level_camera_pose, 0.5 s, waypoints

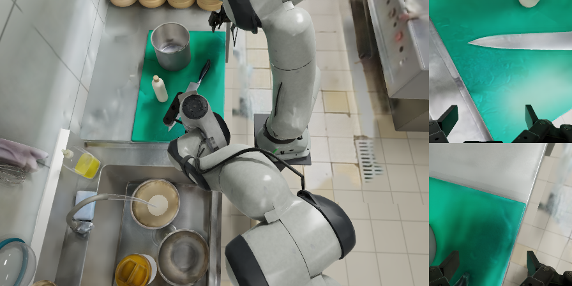R 36 964 909, -23 97 0, 94 23 25, 88. L -80 958 427, -8 96 28, 45 -21 87, 88. Camera 1079, 0 94 35, 100 0 0
R509741477477597500594523525088 L480739357492596528545479587088

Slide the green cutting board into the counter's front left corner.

R518712469476597498594524523088 L486717330493597525545481587088
